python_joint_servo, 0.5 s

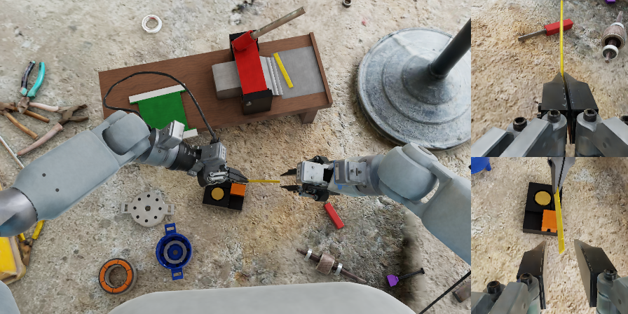R joints -54 33 -14 104 7 -12 -41, 349 -113 203, 18 63 -76, 98 -10 15, 23. L joints 20 -56 53 -66 -37 -3 54, 366 -29 163, -21 -81 -54, -97 10 22, 2. Camera 104 7 1197, 29 -2 -96, -5 -100 0
right.servo_j([-0.936, 0.576, -0.239, 1.813, 0.128, -0.213, -0.717])
right.gripper.move(0.023)
left.servo_j([0.346, -0.970, 0.919, -1.160, -0.649, -0.061, 0.937])
left.gripper.move(0.002)

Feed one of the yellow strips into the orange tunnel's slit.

right.servo_j([-0.924, 0.641, -0.228, 1.758, 0.209, -0.331, -0.742])
right.gripper.move(0.024)
left.servo_j([0.310, -0.942, 0.959, -1.255, -0.499, -0.068, 0.836])
left.gripper.move(0.000)
